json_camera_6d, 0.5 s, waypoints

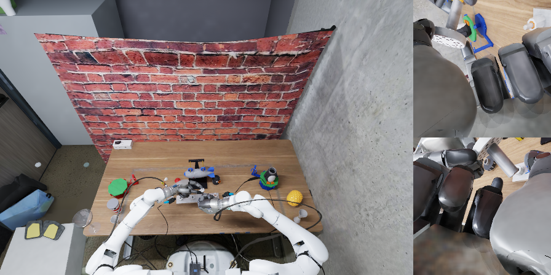R -12 334 1172, -34 -44 83, 91 -36 19, 36, tips -67 -141 229, -64 -188 230, -30 -140 134, -6 -137 140, 10 -146 127. L -34 302 1170, 91 41 -10, 16 -12 98, 36, tips -60 148 219, -61 197 220, -28 153 120, -7 157 116, 12 162 110. Camera 1339, -1 -65 -76
{"right": {"position": [-0.012, 0.334, 1.172], "rotation": [-0.220, -0.823, -0.523, 0.913, -0.363, 0.188], "gripper": 0.036, "thumb": [-0.067, -0.141, 0.229], "index": [-0.064, -0.188, 0.230], "middle": [-0.030, -0.140, 0.134], "ring": [-0.006, -0.137, 0.140], "little": [0.010, -0.146, 0.127]}, "left": {"position": [-0.034, 0.302, 1.170], "rotation": [-0.391, 0.904, 0.173, 0.165, -0.116, 0.979], "gripper": 0.036, "thumb": [-0.060, 0.148, 0.219], "index": [-0.061, 0.197, 0.220], "middle": [-0.028, 0.153, 0.120], "ring": [-0.007, 0.157, 0.116], "little": [0.012, 0.162, 0.110]}}

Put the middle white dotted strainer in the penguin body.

{"right": {"position": [-0.014, 0.333, 1.176], "rotation": [-0.220, -0.823, -0.523, 0.913, -0.363, 0.187], "gripper": 0.000, "thumb": [-0.059, -0.153, 0.225], "index": [-0.058, -0.170, 0.224], "middle": [-0.030, -0.139, 0.134], "ring": [-0.006, -0.137, 0.139], "little": [0.010, -0.146, 0.127]}, "left": {"position": [-0.034, 0.302, 1.170], "rotation": [-0.390, 0.904, 0.173, 0.164, -0.116, 0.980], "gripper": 0.000, "thumb": [-0.060, 0.148, 0.219], "index": [-0.061, 0.196, 0.220], "middle": [-0.028, 0.153, 0.120], "ring": [-0.007, 0.157, 0.116], "little": [0.012, 0.162, 0.110]}}
